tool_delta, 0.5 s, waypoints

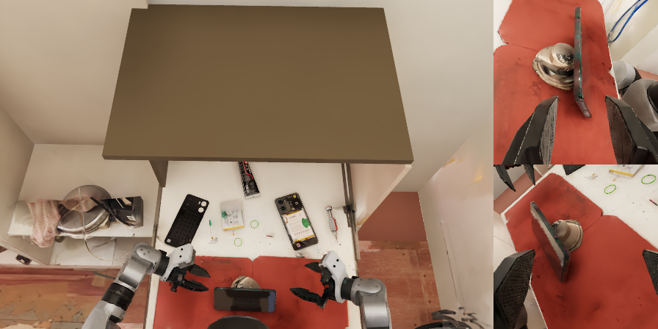R 141 1001 208, -82 48 31, 52 41 75, 82. L -95 1031 207, 86 46 -23, -4 -39 -92, 34. Camera 1126, 1 89 46, 100 -1 0

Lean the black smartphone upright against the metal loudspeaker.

R500500500500500500501 L509502494502501507502
